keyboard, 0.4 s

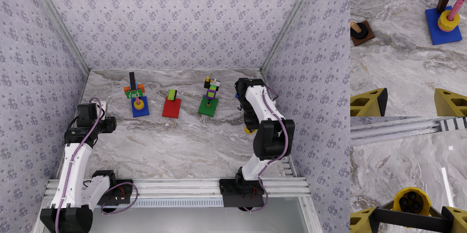R 377 804 441, 50 86 -13, -16 -6 -98, 60. L -314 757 417, -2 77 64, 100 0 3, 47. Camera 957, -1 86 50, 100 1 0

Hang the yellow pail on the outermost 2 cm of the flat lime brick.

R> a53 r2 q16 j1 x11 L> x1
